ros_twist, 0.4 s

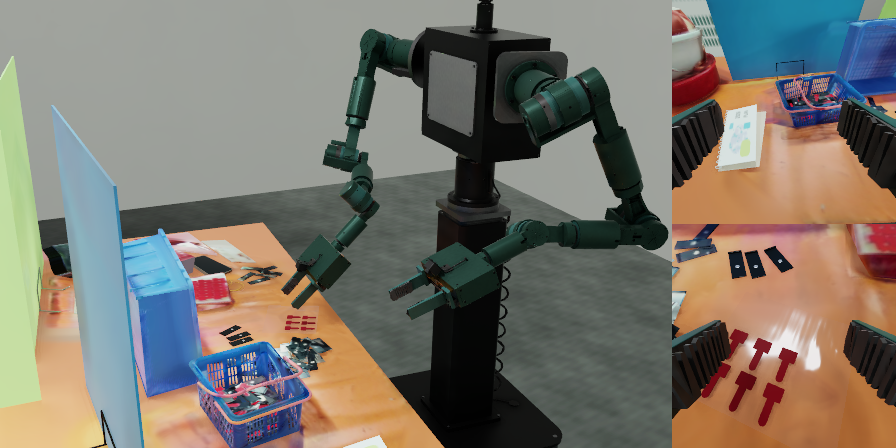R 439 -35 65, 71 1 -70, 1 -100 0, 80. L 359 471 266, 93 0 -36, -1 -100 -2, 80. Camera 932 1682 911, -31 -89 -34, -94 34 0

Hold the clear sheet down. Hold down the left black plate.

right_twist: {linear: {x: -0.012, y: 0.048, z: 0.010}, angular: {x: 0.04, y: -0.09, z: 0.12}}
right_gripper: {position: 0.080}
left_twist: {linear: {x: 0.000, y: 0.000, z: 0.000}, angular: {x: 0.00, y: 0.00, z: 0.00}}
left_gripper: {position: 0.080}
